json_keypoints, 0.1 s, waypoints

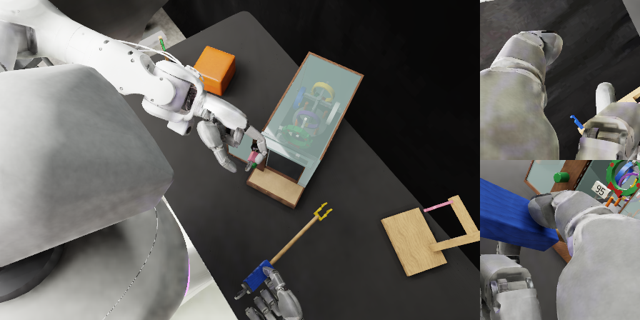R 257 -196 174, 19 98 9, 31 -15 94, 13, tips -45 -82 191, -43 -102 191, -23 -75 100, -5 -78 94, 15 -85 83. L 354 -10 276, -31 -81 -49, 95 -23 -22, 44, tips -46 72 198, -45 126 198, -17 76 102, 2 79 96, 21 80 84. Camera 180 -208 948, 24 29 -93, 77 -64 0
{"right": {"points": [234.3, -313.0, 163.2, 251.9, -193.3, 159.1, 261.9, -198.1, 189.7], "thumb": [-45.2, -81.6, 191.4], "index": [-42.7, -102.1, 191.5], "middle": [-23.2, -74.9, 99.7], "ring": [-4.6, -78.3, 94.3], "little": [15.1, -85.0, 83.3]}, "left": {"points": [391.1, 88.2, 335.1, 384.1, -16.8, 269.2, 323.8, -2.3, 283.2], "thumb": [-45.6, 71.9, 197.8], "index": [-44.5, 125.6, 197.9], "middle": [-16.9, 76.4, 102.2], "ring": [1.9, 78.6, 95.7], "little": [21.4, 80.3, 84.3]}}

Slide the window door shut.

{"right": {"points": [233.9, -311.1, 169.9, 275.1, -198.1, 175.5, 282.3, -203.4, 193.4], "thumb": [-45.2, -81.2, 191.6], "index": [-42.3, -101.2, 191.0], "ring": [-4.6, -78.2, 94.3]}, "left": {"points": [379.9, 103.4, 304.2, 374.8, -9.9, 256.9, 325.4, -2.9, 275.6], "thumb": [-43.5, 76.2, 196.5], "index": [-42.4, 119.8, 196.6]}}
